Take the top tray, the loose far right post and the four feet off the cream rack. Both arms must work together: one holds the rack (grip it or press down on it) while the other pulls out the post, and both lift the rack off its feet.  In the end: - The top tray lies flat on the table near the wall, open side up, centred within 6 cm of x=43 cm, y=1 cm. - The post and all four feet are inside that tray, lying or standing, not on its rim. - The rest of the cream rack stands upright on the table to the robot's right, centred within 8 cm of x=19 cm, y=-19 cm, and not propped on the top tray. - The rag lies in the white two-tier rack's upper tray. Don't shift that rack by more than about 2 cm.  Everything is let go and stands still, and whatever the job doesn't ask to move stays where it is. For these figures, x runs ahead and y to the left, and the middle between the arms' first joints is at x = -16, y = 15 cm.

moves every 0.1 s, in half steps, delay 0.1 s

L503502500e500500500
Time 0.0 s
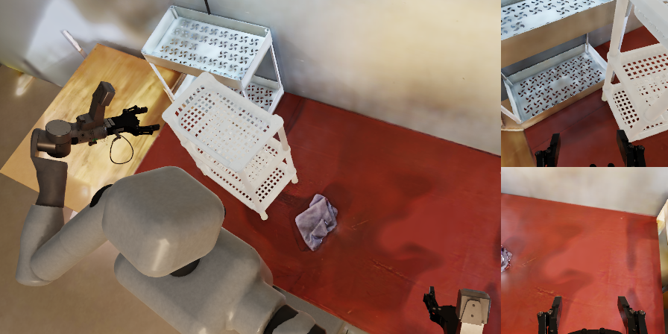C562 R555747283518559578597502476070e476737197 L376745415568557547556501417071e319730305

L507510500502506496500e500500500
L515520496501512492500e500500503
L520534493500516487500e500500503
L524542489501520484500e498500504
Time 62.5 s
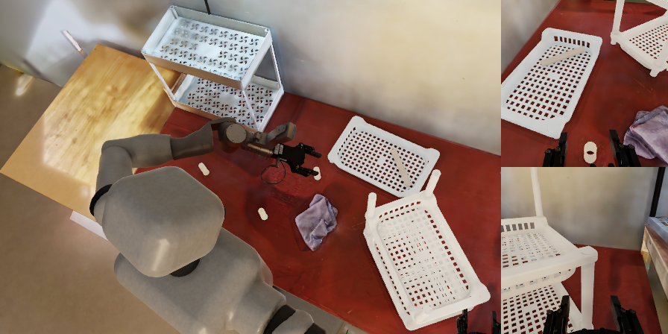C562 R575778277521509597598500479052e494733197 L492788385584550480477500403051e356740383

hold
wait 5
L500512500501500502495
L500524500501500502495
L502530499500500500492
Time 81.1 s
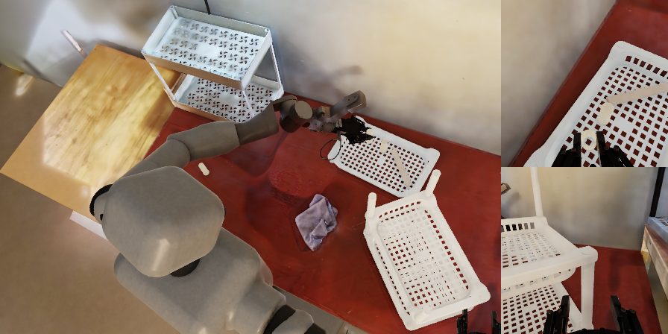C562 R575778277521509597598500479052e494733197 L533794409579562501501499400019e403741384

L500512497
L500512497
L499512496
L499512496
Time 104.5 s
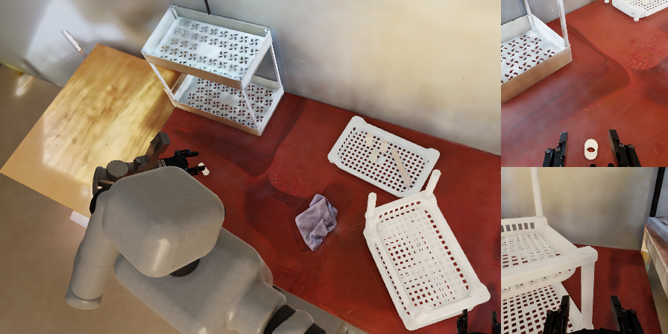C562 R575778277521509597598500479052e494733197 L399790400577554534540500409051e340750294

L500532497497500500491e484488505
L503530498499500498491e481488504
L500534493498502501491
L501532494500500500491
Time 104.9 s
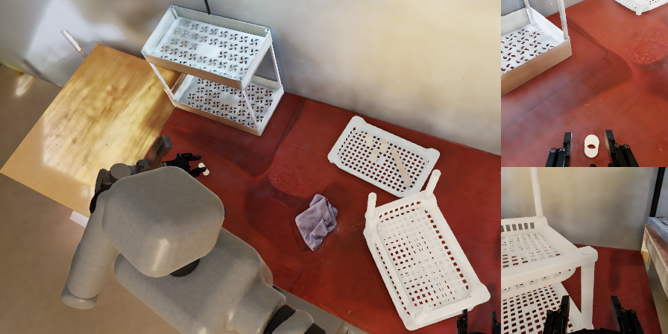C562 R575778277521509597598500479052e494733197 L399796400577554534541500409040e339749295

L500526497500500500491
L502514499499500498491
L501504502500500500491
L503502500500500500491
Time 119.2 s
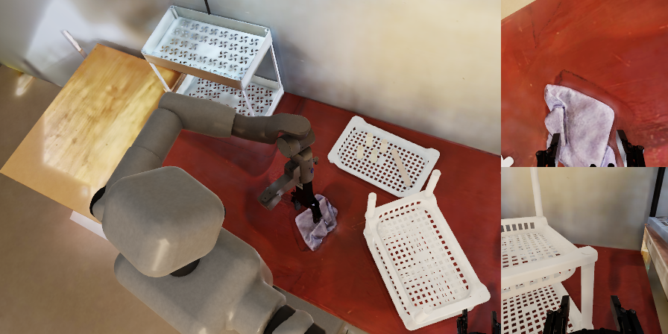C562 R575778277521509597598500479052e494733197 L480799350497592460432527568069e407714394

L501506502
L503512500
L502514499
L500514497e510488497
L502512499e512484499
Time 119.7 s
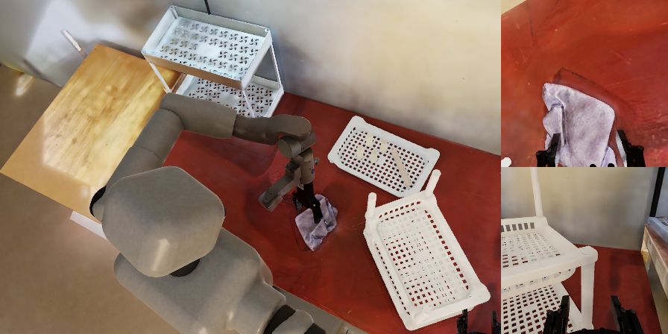C562 R575778277521509597598500479052e494733197 L480801349497592460432527568069e407715394

L500510503
L501508502
L501508502
L500508500
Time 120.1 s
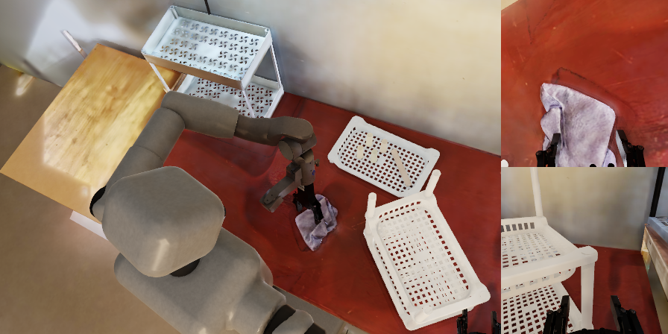C562 R575778277521509597598500479052e494733197 L481802350497592460432527568069e409713394

L500508497
L500508497
L502508499
L500510500
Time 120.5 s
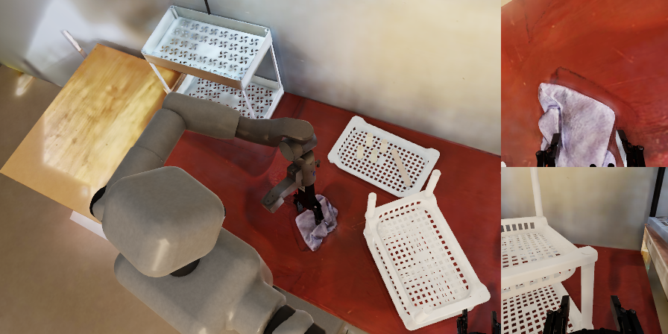C562 R575778277521509597598500479052e494733197 L481804350497592460432527568069e409714393

L499510498
L499508498e508496497
L500508500e508496497
L500510500
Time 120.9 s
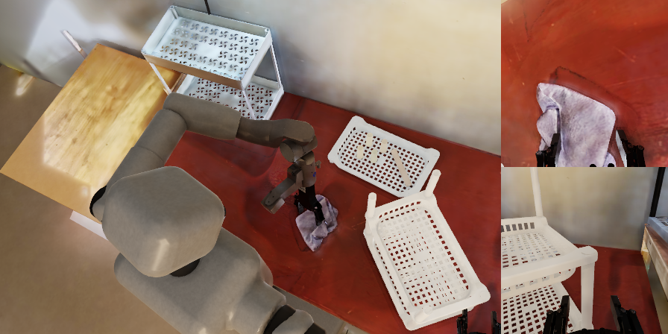C562 R575778277521509597598500479052e494733197 L481805349497592460432528568070e410714393

L498508501
L498508501
L497508502
L496506501
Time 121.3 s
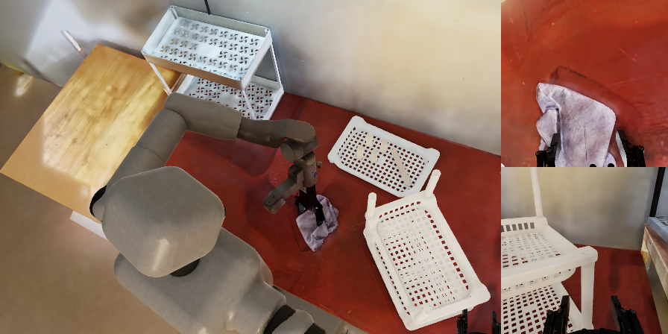C562 R575778277521509597598500479052e494733197 L482805349497592460432528568070e410714393

L496506501
L496506501
L496506501
L496506501
L496506501
L496506501
L496506501
L496506501
L496506501
L496506501
L496506501501500502490
L496506501501500502490
L496506501500500503481
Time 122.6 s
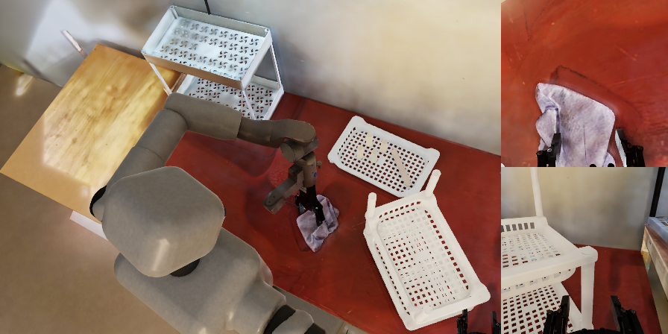C562 R575778277521509597598500479052e494733197 L482805349497592460432528568066e410714393

L496506501500500503481
L496508501501500502481
L496506501500500500481
L496506501500500500481
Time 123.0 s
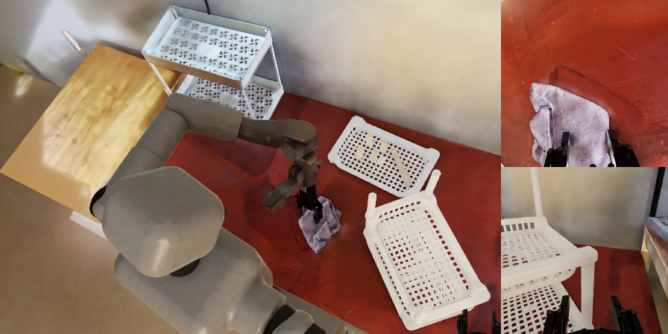C562 R575778277521509597598500479052e494733197 L482805350497591460432528568045e411714393

L496506501501500502481
L494508499501500502481
L494506499501500502481
L496502498498500501484
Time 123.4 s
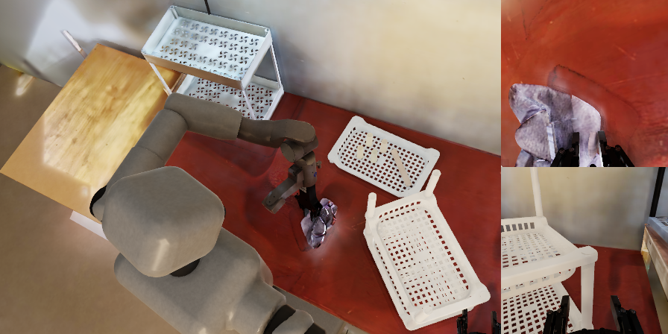C562 R575778277521509597598500479052e494733197 L481806350497592460432527568019e410714393

L497502500498500501488
L498502501500500500490
L500502500500500500495
L499500498500500500495
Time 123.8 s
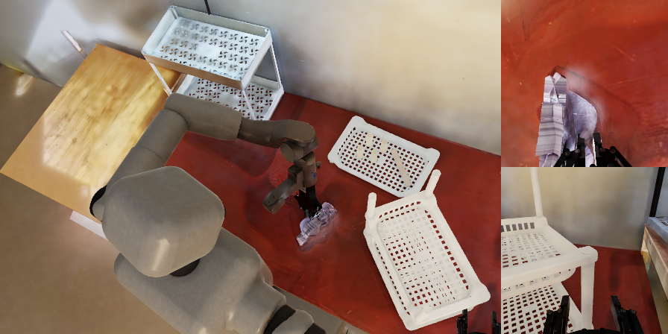C562 R575778277521509597598500479052e494733197 L481806350497592460432527568010e410714393

L499488498500500500495
L499476498
L501470502
L502468503
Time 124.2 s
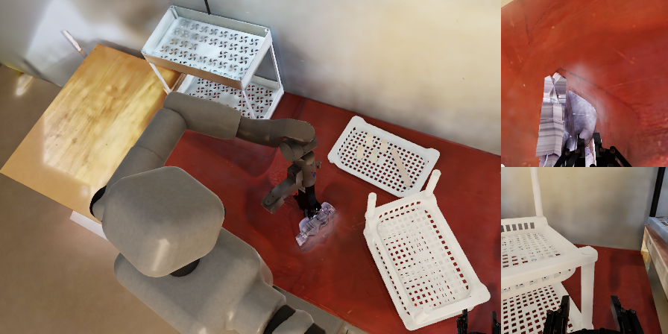C562 R575778277521509597598500479052e494733197 L481804349496592460432527568010e410713393

L502468503
L502468503
L501468502
L501468502e502466503
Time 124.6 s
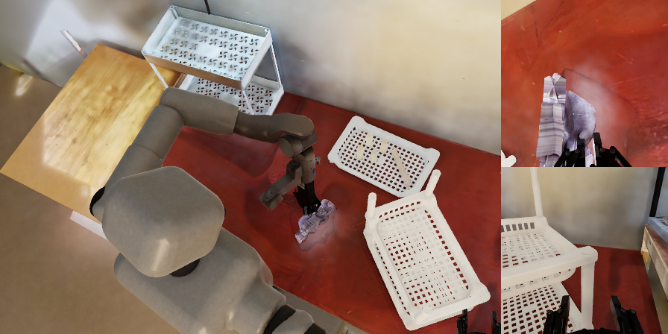C562 R575778277521509597598500479052e494733197 L481798349496592460432527568010e409709394

L501478502e506470501
L501492504
hold
hold
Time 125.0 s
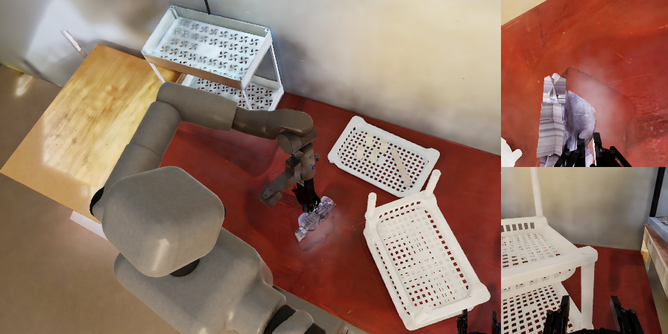C562 R575778277521509597598500479052e494733197 L481794350497592460432527568010e409705394

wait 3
L504496509500496500491e498496501
L513484538506486498491e491484504
L526468578514472495491e477468509
L534446617520458493491e465452513
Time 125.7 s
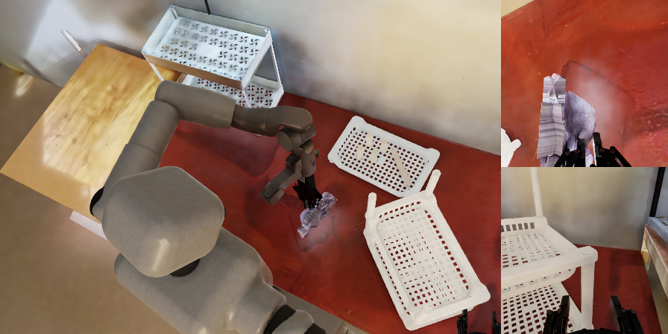C562 R575778277521509597598500479052e494733197 L483792354501593462428526564010e408702395

L537424647523446491491e452438513
L533398672525436487491e441430511
L523374692524430482491e428424506
L506348700523424478491e418422501
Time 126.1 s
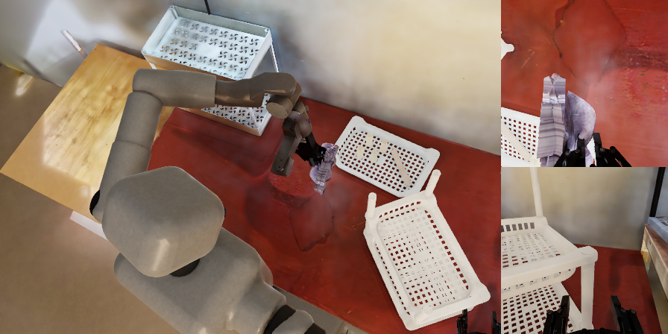C562 R575778277521509597598500479052e494733197 L491776384520596481409525533010e398691397

L484326701522418476491e411424494
L463310689519418471491e406430485
L442304670513420468491e403438477
L421306648508422467491e403448473
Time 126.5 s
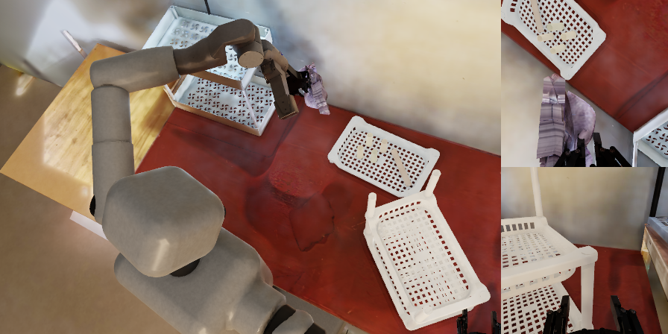C562 R575778277521509597598500479052e494733197 L487741424539591512410541482010e381676395

L407314623504428465491e407460469
L400330597498434464491e412472468
L399354572495442466491e420482469
L406378552495452469491e431490471
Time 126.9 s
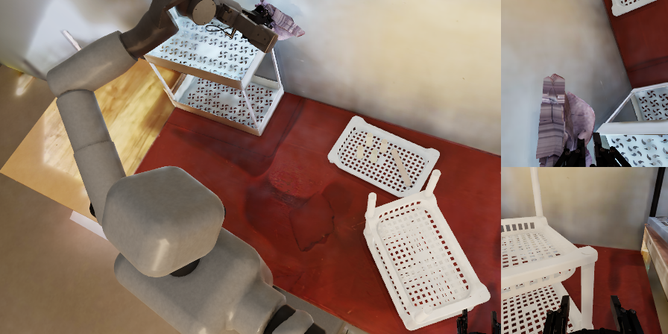C562 R575778277521509597598500479052e494733197 L468705447548580535443559443010e363669390

L421406534494464472491e444496474
L440434520495474479491e459500481
L464462512497484490491e477500489
L485484504499494496491e492500496
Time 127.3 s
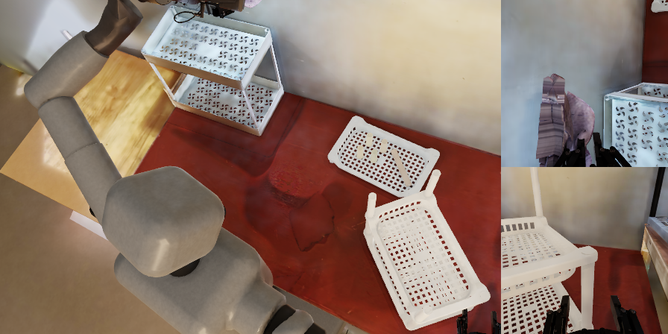C562 R575778277521509597598500479052e494733197 L454688454551573544469564430010e353668385

L496496501
hold
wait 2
L487528510493492500491e496506501
L453596535476472498491e487518502
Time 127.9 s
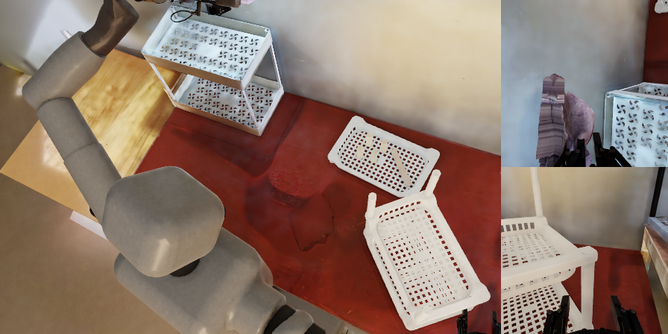C562 R575778277521509597598500479052e494733197 L453687455551573545472564428010e352668385

L406680555458450501491e475532503
L364732551452438508491e468540504
L356724524455440513491e471538501
L392656503470460513491e480526500
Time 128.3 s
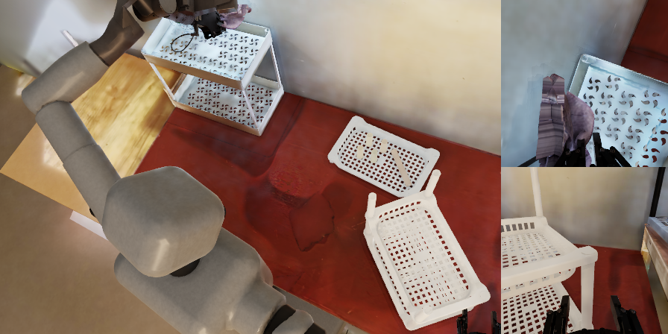C562 R575778277521509597598500479052e494733197 L433722464535585539501541409010e347673385

L453568497486484508491e493512500
L492514499
hold
hold
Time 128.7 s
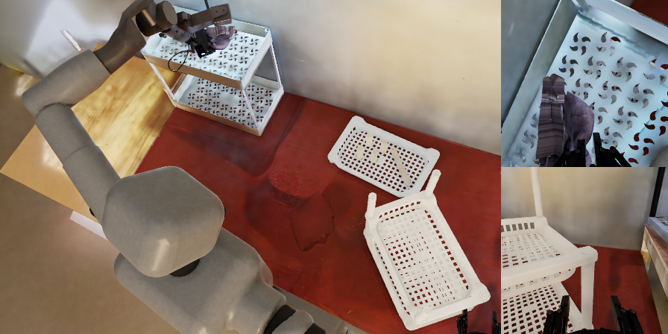C562 R575778277521509597598500479052e494733197 L423736464527590534511532406010e345676385

hold
L502496499500500500540
L502494499500500500540
L500484500500500500538
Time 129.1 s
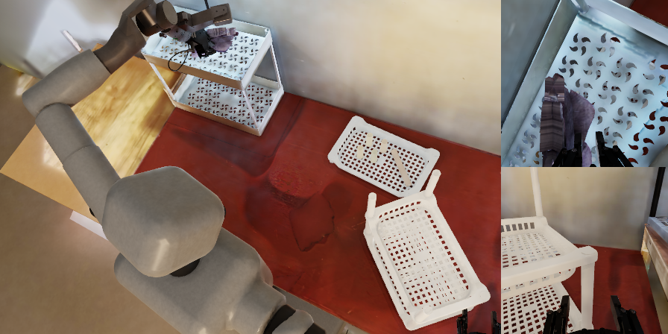C562 R575778277521509597598500479052e494733197 L423736463527590534511532406027e345676385

L501472502502500499518e498506501
L501468502502500499506e498506501
L502470499
L498470501
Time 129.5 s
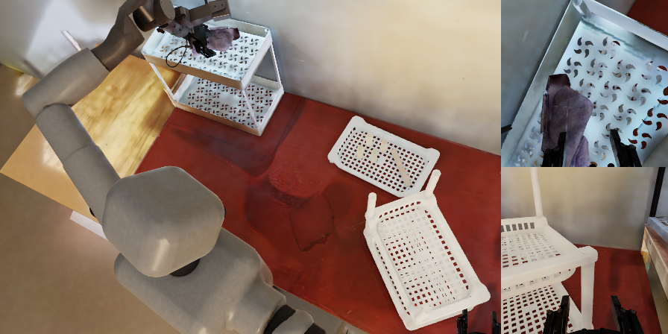C562 R575778277521509597598500479052e494733197 L424731463527590534511532406054e345676386

L501468502
L501470502
L498480501
L498480501
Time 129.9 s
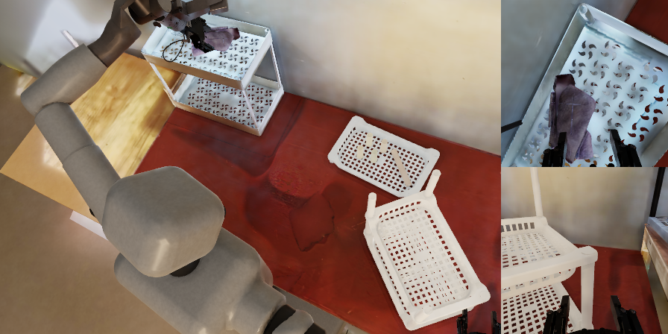C562 R575778277521509597598500479052e494733197 L424725463527590534511532406054e346674385

L498476501
L500468503
L498468501
L498470501
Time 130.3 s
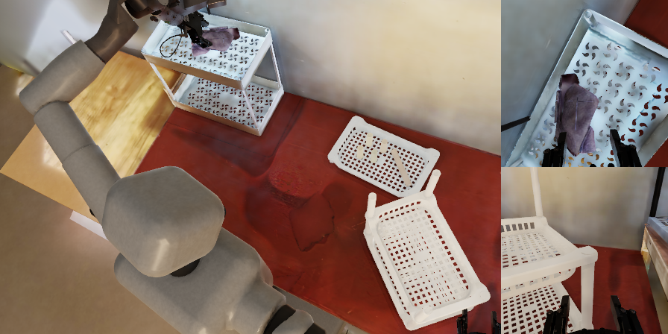C562 R575778277521509597598500479052e494733197 L424720463527590534511532406054e347672385

L498470501
L500470503
L500474503
L498486501
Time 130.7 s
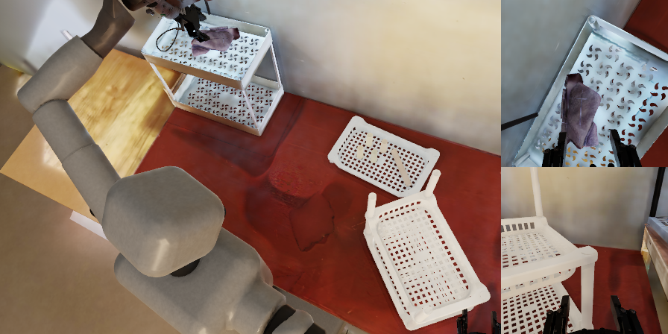C562 R575778277521509597598500479052e494733197 L424714463527590534511532406054e348670384

hold
hold
hold
hold
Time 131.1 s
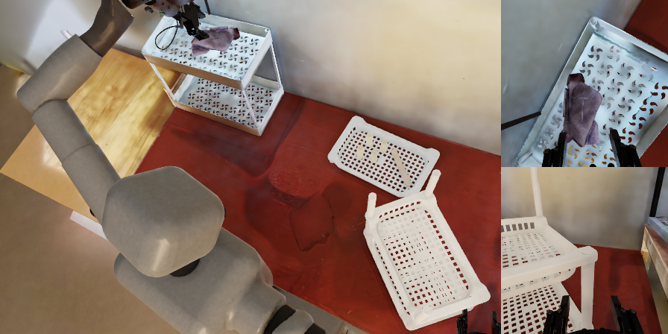C562 R575778277521509597598500479052e494733197 L424713464527590534511532406054e349669384

hold
hold
hold
hold
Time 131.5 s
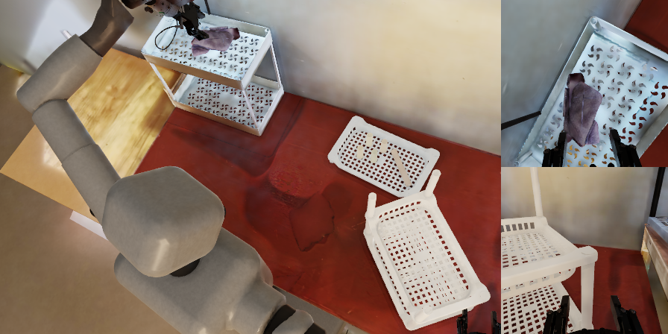C562 R575778277521509597598500479052e494733197 L423713464527590534511532406054e349669384

hold
hold
hold
hold
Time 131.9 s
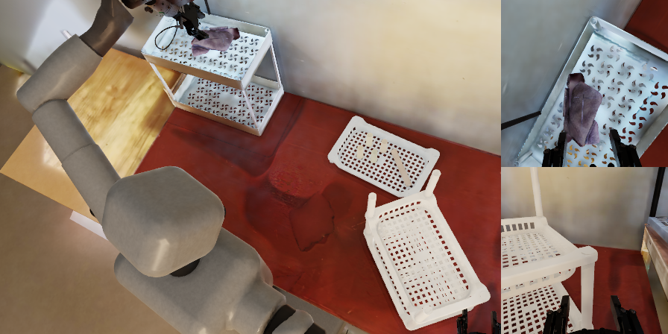C562 R575778277521509597598500479052e494733197 L423713464527590534511532406054e349669384

hold
hold
hold
hold
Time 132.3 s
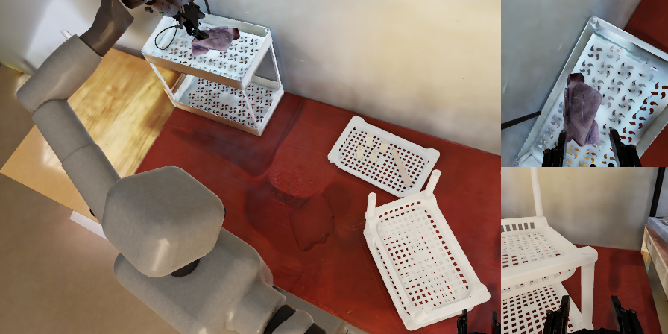C562 R575778277521509597598500479052e494733197 L423713464527590534511532406054e349669384

done
